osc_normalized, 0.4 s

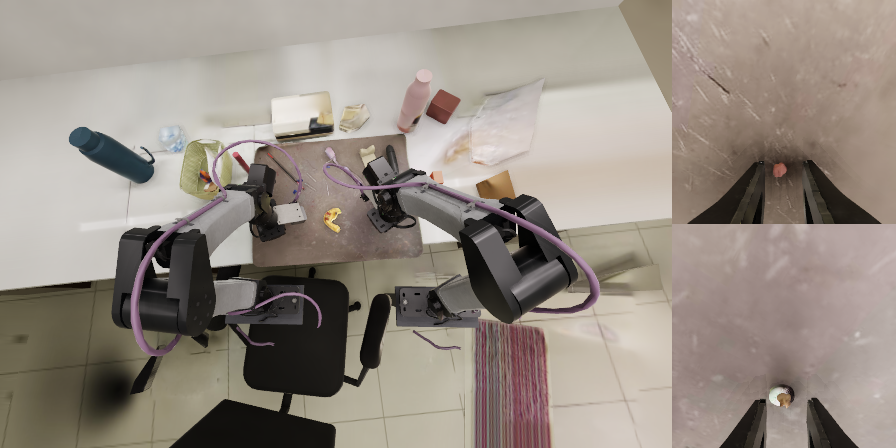R 221 -104 29, 0 0 -100, 56 -83 0, 19. L 204 213 19, 0 1 -100, -94 -35 0, 19. Camera 27 5 748, 25 4 -97, 1 -100 -4

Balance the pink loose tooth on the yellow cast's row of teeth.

[0.001, -0.001, 0.003, 0.000, 0.000, 0.000, 0.59, 0.003, -0.001, 0.004, 0.000, 0.000, 0.000, 0.59]
